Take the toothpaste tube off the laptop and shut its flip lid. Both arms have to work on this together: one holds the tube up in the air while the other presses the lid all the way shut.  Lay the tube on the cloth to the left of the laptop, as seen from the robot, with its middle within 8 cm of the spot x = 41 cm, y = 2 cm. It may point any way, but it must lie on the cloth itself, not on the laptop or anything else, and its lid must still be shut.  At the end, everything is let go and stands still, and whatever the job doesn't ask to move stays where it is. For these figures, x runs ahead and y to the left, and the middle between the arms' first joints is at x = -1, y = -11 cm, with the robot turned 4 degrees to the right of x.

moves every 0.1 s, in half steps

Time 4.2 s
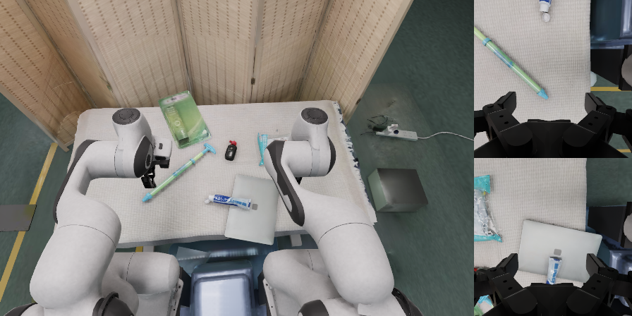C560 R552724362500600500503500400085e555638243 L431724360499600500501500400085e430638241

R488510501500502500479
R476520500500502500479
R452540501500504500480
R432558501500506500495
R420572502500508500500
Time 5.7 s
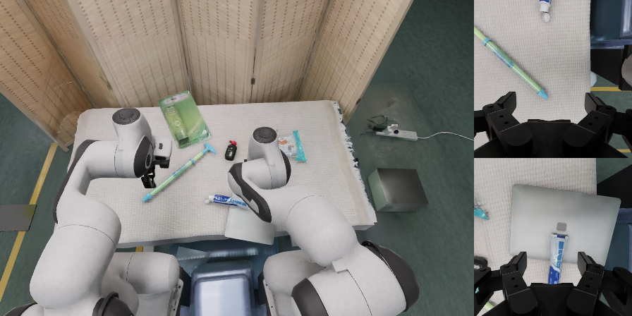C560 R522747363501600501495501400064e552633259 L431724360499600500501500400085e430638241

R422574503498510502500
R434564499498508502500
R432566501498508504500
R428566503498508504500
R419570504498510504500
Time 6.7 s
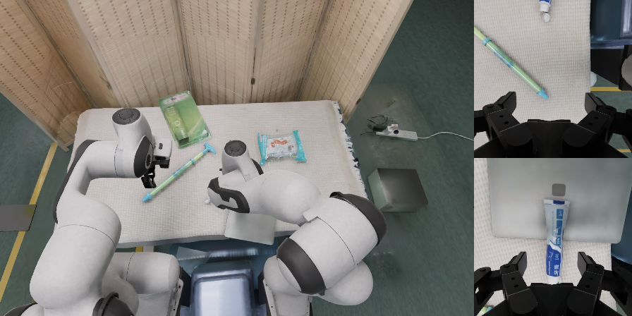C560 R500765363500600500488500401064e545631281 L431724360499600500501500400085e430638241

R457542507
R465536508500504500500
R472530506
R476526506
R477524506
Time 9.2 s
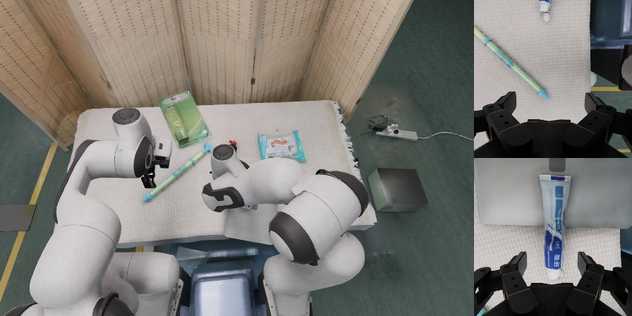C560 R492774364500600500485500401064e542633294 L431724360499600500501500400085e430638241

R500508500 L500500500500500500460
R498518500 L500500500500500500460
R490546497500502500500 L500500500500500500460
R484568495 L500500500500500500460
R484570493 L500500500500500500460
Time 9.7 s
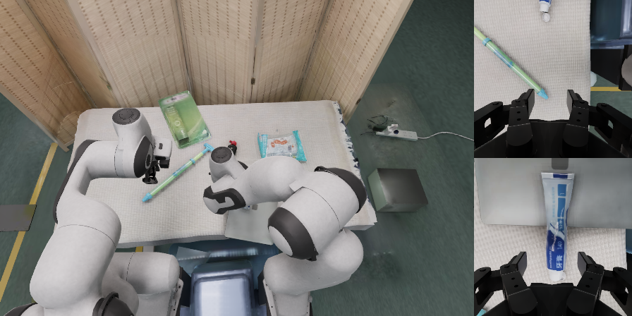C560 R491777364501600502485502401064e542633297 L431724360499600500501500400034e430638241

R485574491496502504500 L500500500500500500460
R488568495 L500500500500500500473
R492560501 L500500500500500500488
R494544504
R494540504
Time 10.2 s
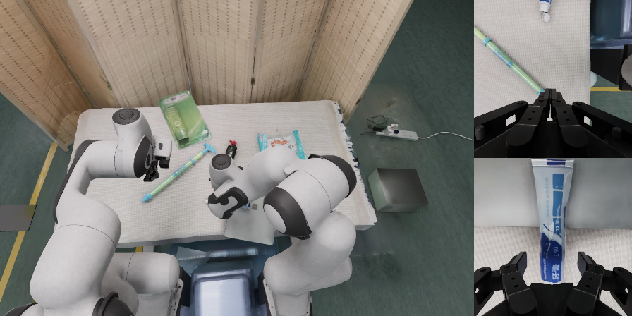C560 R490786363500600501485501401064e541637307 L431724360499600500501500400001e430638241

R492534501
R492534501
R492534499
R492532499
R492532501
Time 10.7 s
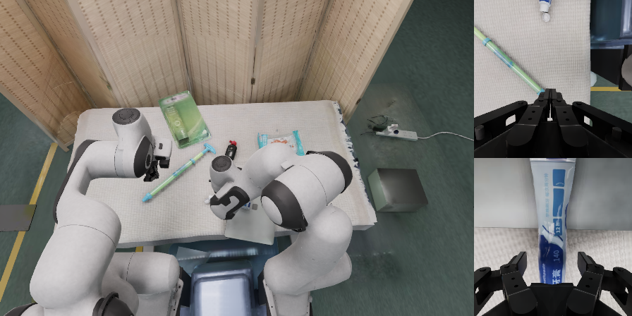C560 R490790363500600501485501401064e540638311 L431724360499600500501500400001e430638241

R494532502
R494528502
R494522502
R494518502
R494514502
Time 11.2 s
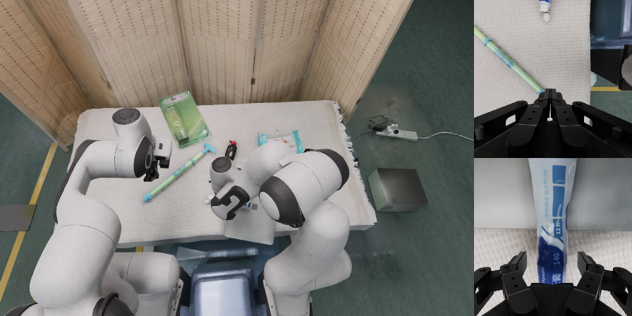C560 R490792363500600501484501401064e539640314 L431724360499600500501500400001e430638241

R494512502
R496512502
R496512500
R496508500
R498506500
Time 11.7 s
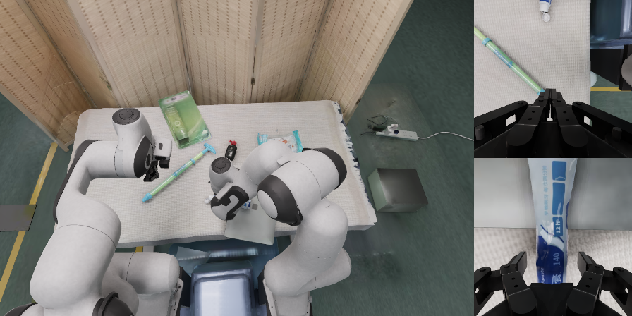C560 R489794363500600500484500401064e538640315 L431724360499600500501500400001e430638241

hold
hold
hold
hold
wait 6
R502496500500500498460
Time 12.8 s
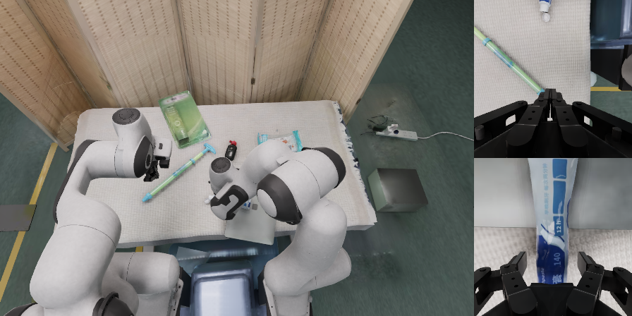C560 R489794363500600500484500401063e538641316 L431724360499600500501500400001e430638241

R502496500500500498460
R502496500500500498460
R502496500500500498460
R502496500500500498467
R502498498500500498473
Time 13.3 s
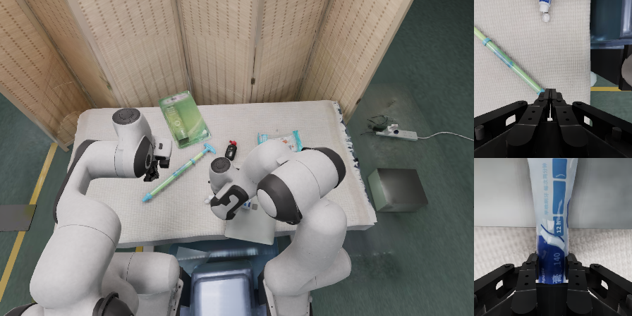C560 R489794363500600500484500401027e538641316 L431724360499600500501500400001e430638241

R502498498498500498473
R502498498498500498473
hold
hold
hold
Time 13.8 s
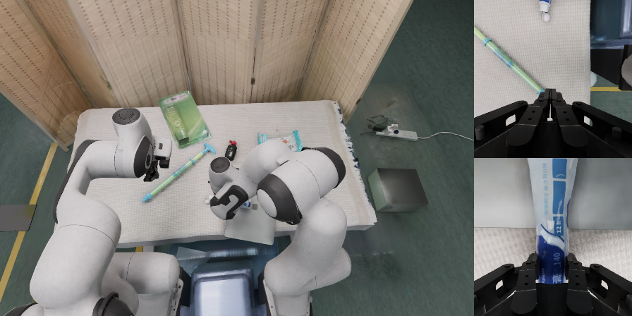C560 R489794363501600500484500401027e538641316 L431724360499600500501500400001e430638241

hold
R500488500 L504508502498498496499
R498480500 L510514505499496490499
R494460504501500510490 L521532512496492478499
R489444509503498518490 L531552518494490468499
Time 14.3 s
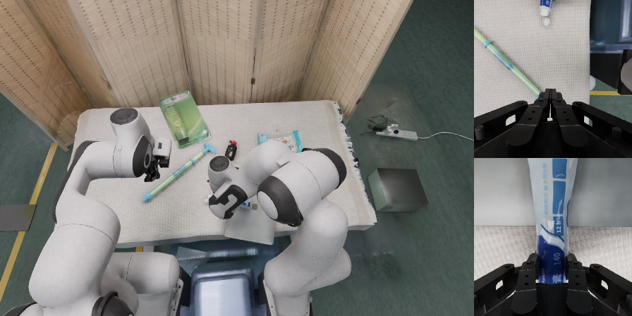C560 R488792364499600499483499401030e539640314 L432725361504600500504499400001e430638243

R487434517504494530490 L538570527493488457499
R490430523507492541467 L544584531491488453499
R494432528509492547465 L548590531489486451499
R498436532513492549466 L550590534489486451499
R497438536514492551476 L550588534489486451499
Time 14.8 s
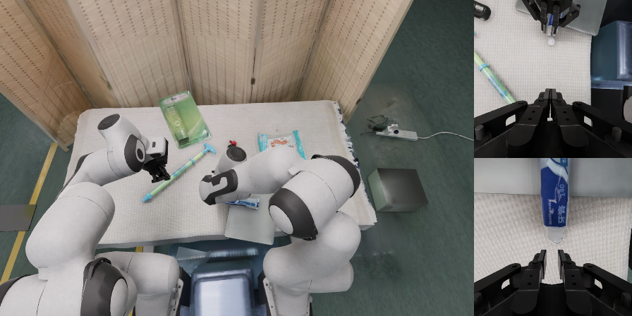C560 R481779367473596499487495401009e543636306 L439737365533594496512492401001e426633255

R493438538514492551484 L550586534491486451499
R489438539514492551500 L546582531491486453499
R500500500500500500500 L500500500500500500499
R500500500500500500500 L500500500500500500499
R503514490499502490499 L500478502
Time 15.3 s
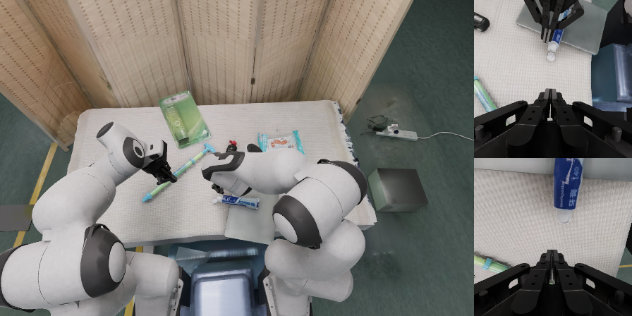C560 R480773370455590500491496401001e545634302 L443745368547588494514486402001e424631267

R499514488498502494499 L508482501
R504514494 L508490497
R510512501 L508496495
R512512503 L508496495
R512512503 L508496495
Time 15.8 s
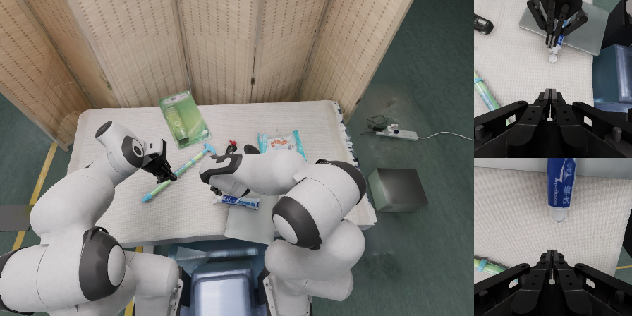C560 R479773368457590500491495401001e544634302 L443744368548588495515487402001e423631266

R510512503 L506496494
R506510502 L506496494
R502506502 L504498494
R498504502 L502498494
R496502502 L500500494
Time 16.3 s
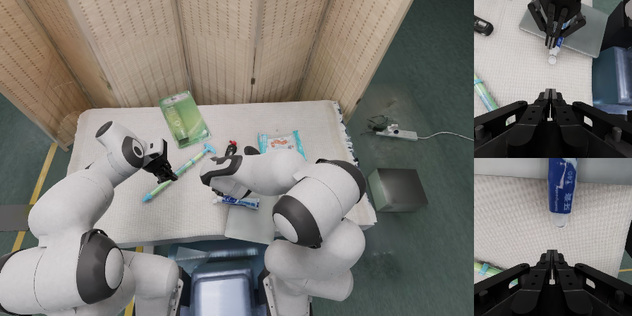C560 R481774368458591501490496401001e545634302 L444743368548587496515487402001e423631265

hold
hold
R500498504
R500496504
R498496504
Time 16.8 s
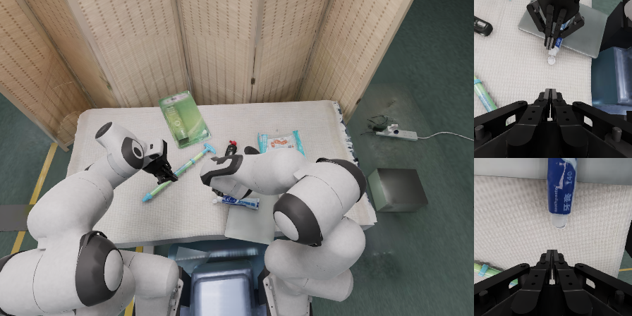C560 R481775368458591501489496401001e545634303 L444743367548587496515487402001e423632264

R498496504
R498498502
hold
hold
hold
R506500496500500494540
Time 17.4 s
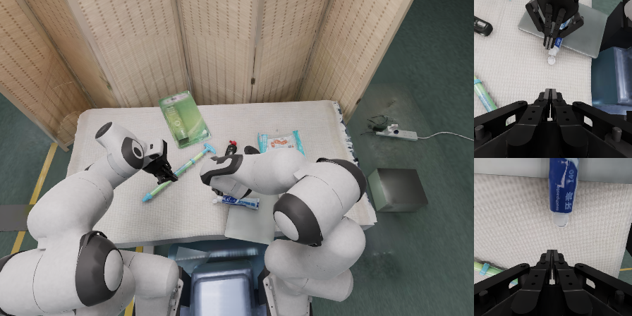C560 R480774369458591501490496401002e545634303 L444743367548587496515487402001e423632264

R515500493501500490540
R535502486500500476540
R556504478501502464540
R572504471499504456537
R579500465501504454525
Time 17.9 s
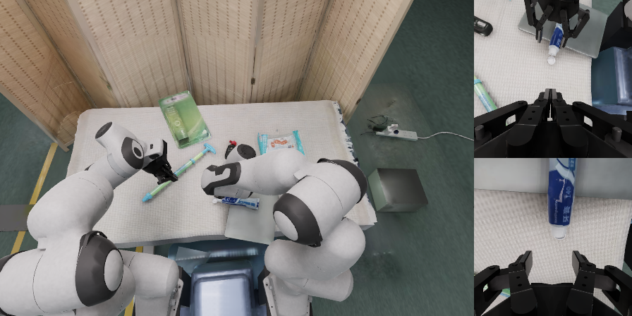C560 R484776368468595499490495401051e545634303 L444743367548587496515487402001e423632264

R574494467503504456513
R570490473505502460500
R566488477507502464500
R562488480506502468500
R555488484506504472500
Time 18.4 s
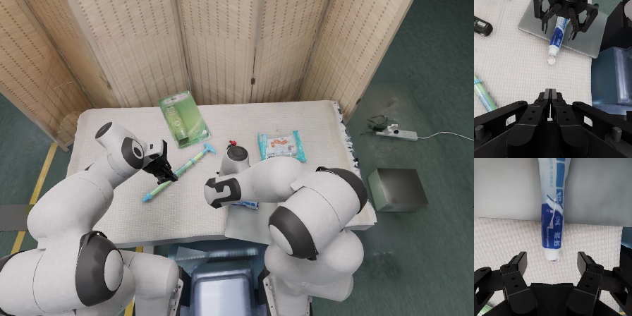C560 R492777364487599498490497401063e542633296 L444743367548587496515487402001e423632264

R551490486504504474500
R543490489504504478500
R543490489504504478500
R545492489506502478500
R543492491505502480500
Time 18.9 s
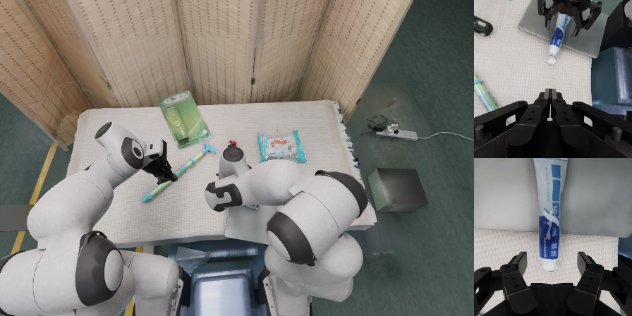C560 R495777362495600498489497401063e541633293 L444743367548587496515487402001e423632264

R539490493505502482500
R534490494505504484500
R532490496505504486500
R530490496505504488500
R528490496505502488500
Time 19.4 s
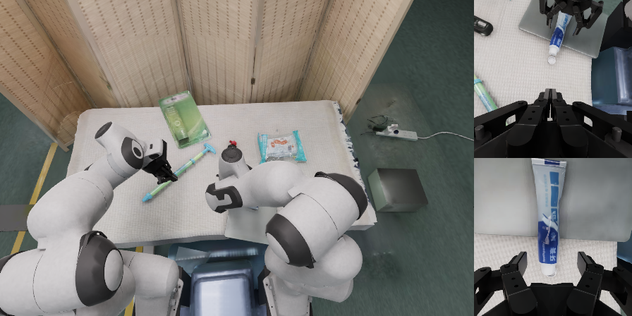C560 R497777361498600498489497401063e541632292 L444743367548587496515487402001e423632264

R526490498507502490500
R520490501507502492500
R512492503504502494500
R504494502
R496498500
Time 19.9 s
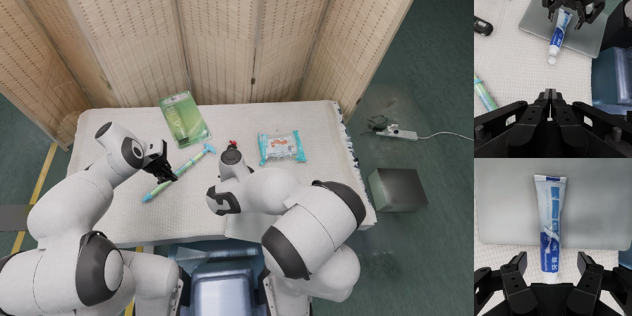C560 R501775361504600501488501401063e538632287 L444743367548587496515487402001e423632264

R494500500
R492502499
R492504499
R492504499
R492504499
R492504499
R492504499
R492504499
R488518501498500506500
R484532503497500508500
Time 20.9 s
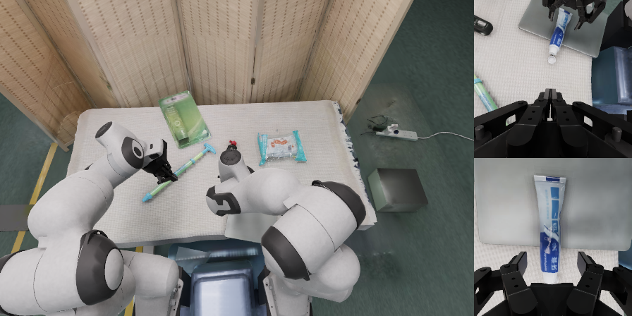C560 R501776361504600501488501401063e539633289 L444744367548587496515487402001e423631264

R479554507497500510500
R475566510497500512500
R473570508495502516500
R474554506491502517500
R477546506493502514500
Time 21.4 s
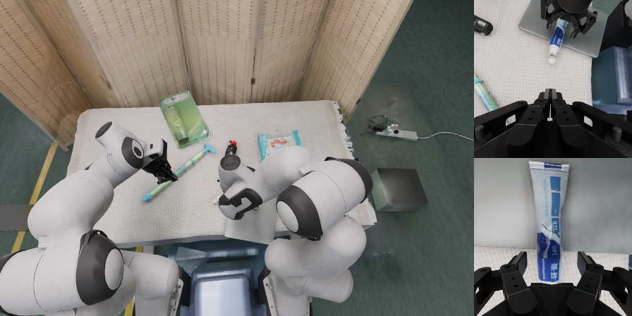C560 R499786361502600500488500401063e548635306 L444744367548587496515487402001e423631264

R481536507497500508500
R483530509
R485524507
R487520507
R489514509
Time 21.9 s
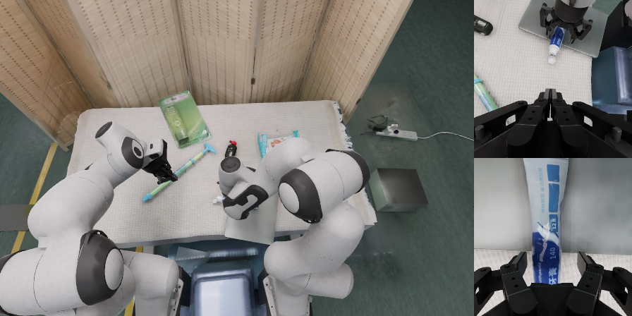C560 R498791361501600499488499401063e550639315 L444744367548587496515487402001e423631264

R491514511
R493516512
R493518512
R491514509
R489510509
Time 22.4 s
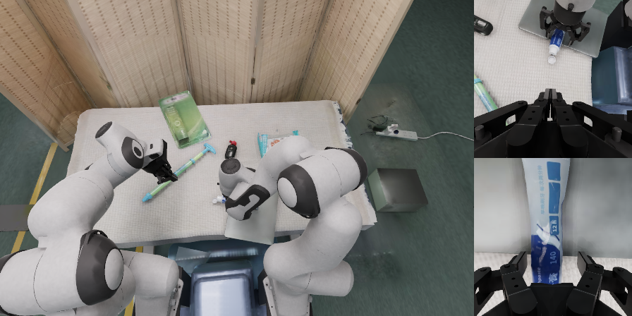C560 R498794361501600499487499401063e550640318 L444744367548587496515487402001e423631264

R489504509
R491502511
R491500511
R493500512
R493500510
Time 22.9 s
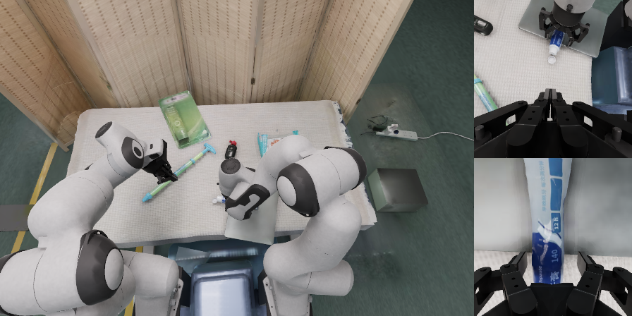C560 R498794362500600499488499401063e550641319 L444744367548587496515487402001e423631264

R496500506
R498500504
R498500500
R500500500
hold
hold
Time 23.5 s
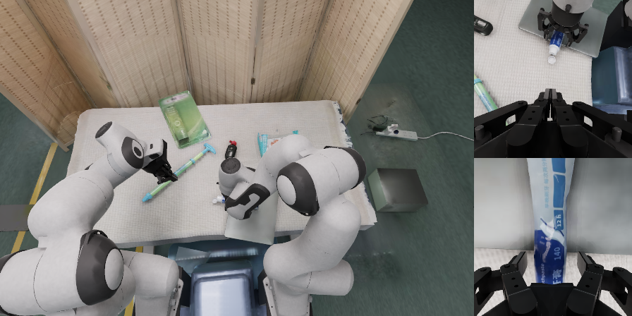C560 R497794362499600500488499401063e550641319 L444744367548587496515487402001e423631264

R502500500500500500460
R502500500500500500460
R502500500500500500460
R500500500500500500460
R500500498500500500467
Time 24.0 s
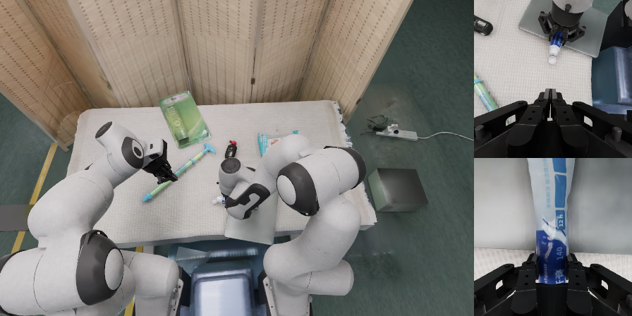C560 R497794363499600500488500401028e550641319 L444744367548587496515487402001e423631264

R502500498498500500472
R502500498498500500472
R502500498498500500472
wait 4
R500492498 L502502502
R500484498 L506504502500500498499
R498466504499498508490 L512510507500500494499
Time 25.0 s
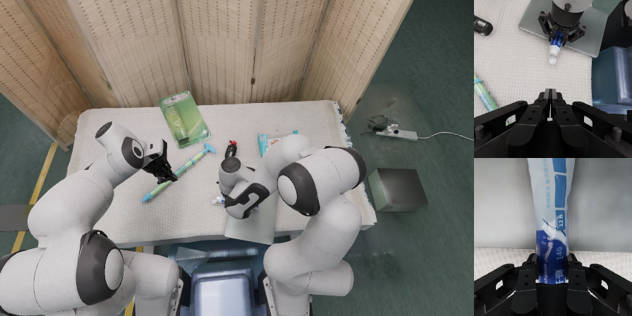C560 R496793362498600498487498401027e551641319 L444744367548587496515487402001e423631265

R495448510501498514490 L519518509501500490499
R495434520506496526490 L529526514501498486499
R498426528510494533490 L539534521501498480499
R502428532513494539490 L546544527502498478499
R504434532513494541490 L552550532502496476499
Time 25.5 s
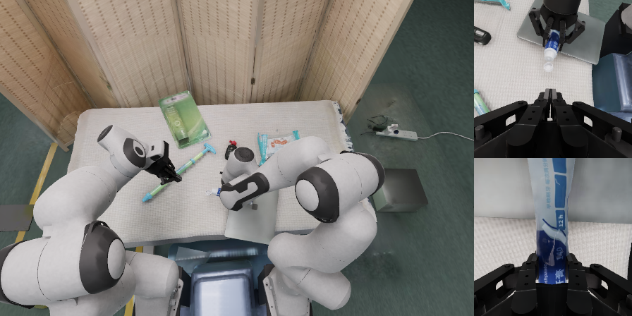C560 R491782368476597498489496401027e561639314 L448747368556583496512486402001e423631270

R498440530513496545490 L554554536502496474499
R480442525508494551490 L553554538504496474499
R465442518504494556490 L548550537504496478499
R459444513502494556490 L538544537503496482499
R462452505501494548490 L530534532501496486499
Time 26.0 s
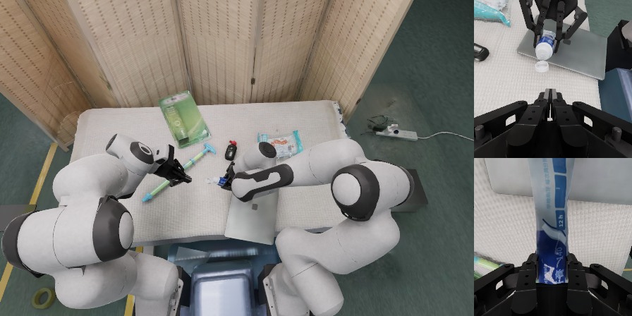C560 R490771375452588503492499400027e581644314 L456755372567574496510486402001e424631282

R466458502501494542490 L522524530501496490499
R470464500502494534490 L520516525501496490499
R474470500504494528490 L519510521503496492499
R480474501504494522490 L519508517501496492499
R482478501505494518490 L517506515501496492499
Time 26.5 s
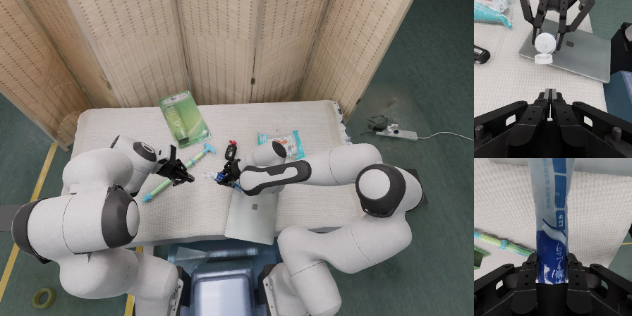C560 R486765377436577503493498400027e597653317 L458758374569572497510486401001e426631288

R488484499503494514490 L515504515501496492499
R488486499503494512490 L515506515501496492499
R490486497503494512490 L517506515501496492499
R490488497503494512490 L517506513501498492499
R492494493503494510490 L515506513501498492499
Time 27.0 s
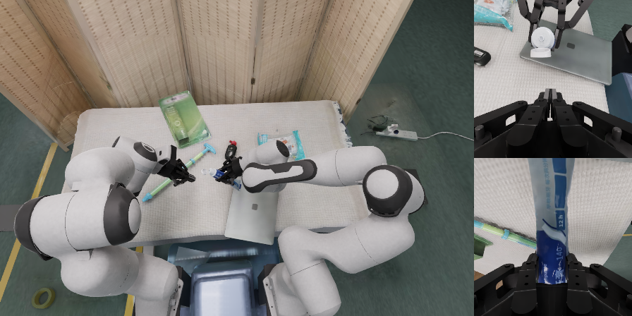C560 R485762379431572504493498400027e602657318 L459759374570571497510487401001e426631290

R495498492502494506490 L513504513500498494499
R495502490502494504490 L511502513500496494499
R497504488502494502490 L511502511498496494499
R499506488 L511500511500496494499
R499508488 L509502509
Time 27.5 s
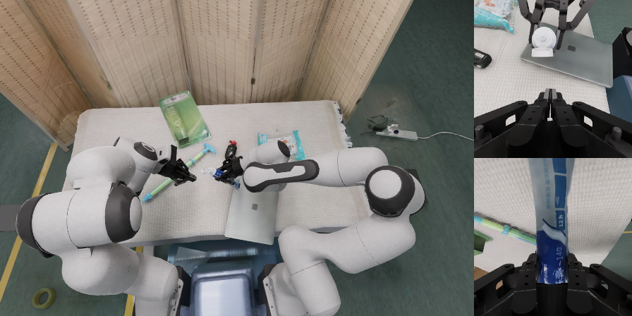C560 R484761379429571504494499400027e604659318 L460759375572570498511486401001e426632291

R499508488 L506502506
R499508488 L502502504
R499506488
R499504490
R498502494
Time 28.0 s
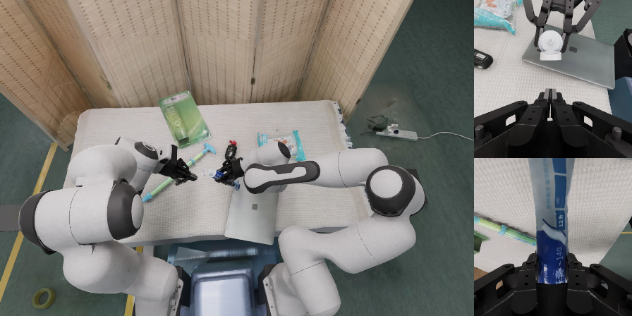C560 R484762377429570502496499400027e604660318 L460759376572569498511486402001e427632292

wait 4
L508492499
L516484501
L528474504
L540464505
L544456505
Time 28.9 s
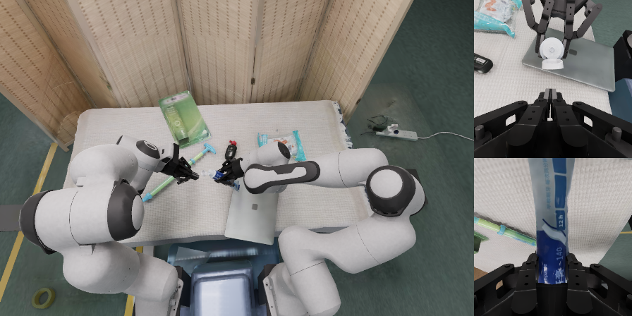C560 R484762377429570502496499400027e605661318 L463758377572569498510487401001e427632292

L544452505
L540452505
L538454505
L534462502
L534466500
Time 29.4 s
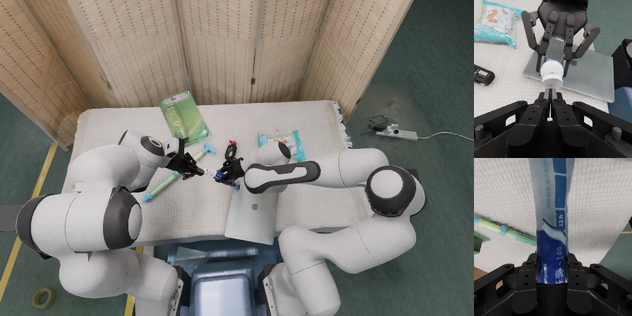C560 R484762378429570502496499400027e605661318 L469751379573568498510487401001e427631289

L534472498
L530484498
L526492498
R496498500 L522496498
R496498500 L526498496
R496498500 L528500496
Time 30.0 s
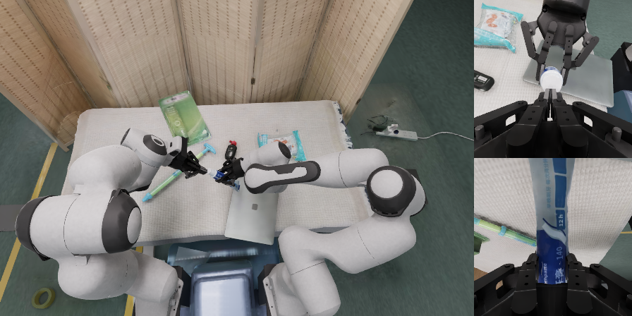C560 R484762378429570502496499400027e605661318 L471750379573568498509487401001e427631288

R496498500 L528500496
R496498500 L528500496
R496498498 L528502494
R494498498 L526500494
R494498498 L526500494
R494498498 L526502494
R494498498 L526502494
R494498498 L526502494
R494498498 L526502494
R494498498 L526502494
R494498498 L526502494
R494498498 L526502494
R494498498 L526502494
R494498498 L521494493
R494498498 L513488493
R486504497500498494490 L489472491498498506499
R476512494501498488490 L463456489499498510499
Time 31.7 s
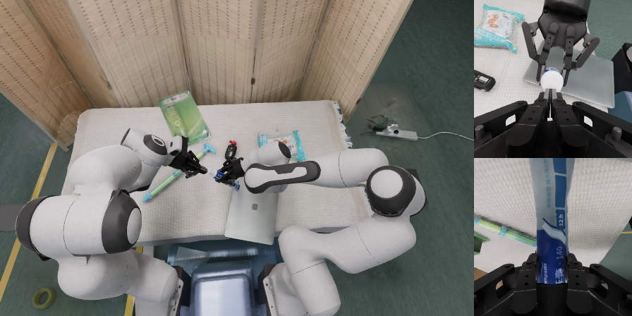C560 R484762377429570502496499400027e603660319 L471749379573569498510487401001e427631287

R460524493502496478490 L435448483499498514499
R454538499502496468490 L413442480501498516499
R459546511503500462490 L403446475503498516499
R464552522505504456490 L400450471503498518499
R468552528507506456490 L400458465503500520499
